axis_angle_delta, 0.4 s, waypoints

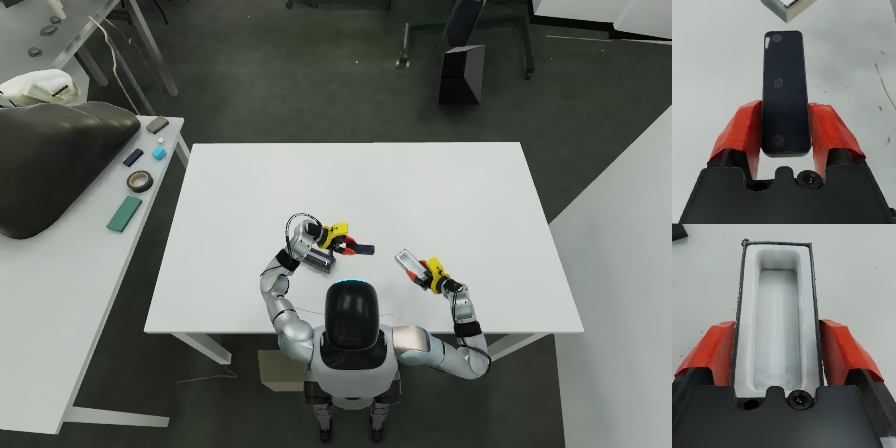R 256 -201 112, 67 54 -51, 63 -77 1, 47. L 301 -9 166, -3 -81 -59, -100 3 0, 27. Camera -195 36 1154, 51 1 -86, 0 -100 -1

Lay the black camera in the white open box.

right position: -1.3 4.9 0.8; rotation: 0.03 0.00 1.00 17.9; gripper: 4.2
left position: -2.9 1.0 0.7; rotation: 0.31 0.04 -0.95 8.8; gripper: 2.2
